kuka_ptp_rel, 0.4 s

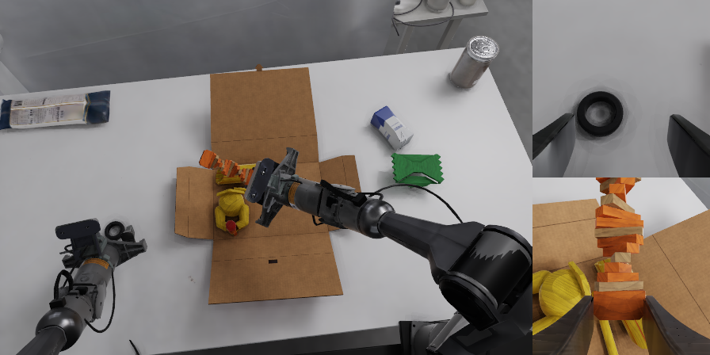R joints 53 102 -53 -45 -9 18, 356 5 123, 57 58 -59, 82 -50 30, 33. L joints 6 77 -15 13 -15 -15, 294 317 63, 74 3 -67, 7 -100 4, 62. Camera -2 3 875, 43 -3 -90, -12 -99 -3

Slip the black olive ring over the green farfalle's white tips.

R: PTP_REL {A1 5.41, A2 -0.51, A3 -2.07, A4 6.01, A5 12.30, A6 10.47}
R: GRIP(0.0)
L: PTP_REL {A1 0.62, A2 1.52, A3 -0.79, A4 -3.42, A5 1.62, A6 3.33}
L: GRIP(62.3)
